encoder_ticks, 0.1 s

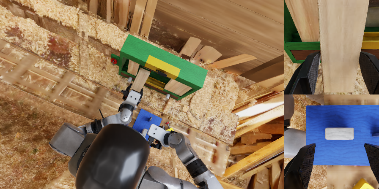R joints -37 -84 57 -37 33 27 41, 145 -114 86, -10 51 -85, 100 5 -8, 63. L joints -9 6 -38 -14 -14 22 51, 310 45 102, 95 12 -28, 11 -99 -3, 47. Camera 71 32 857, 28 -3 -96, 46 -87 16
1632,1096,2695,1630,2428,2351,2513,63,1947,2112,1616,1894,1892,2297,2628,47

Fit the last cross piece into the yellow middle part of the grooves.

1632,1096,2695,1630,2428,2351,2513,64,1926,2092,1600,1918,1910,2264,2629,2
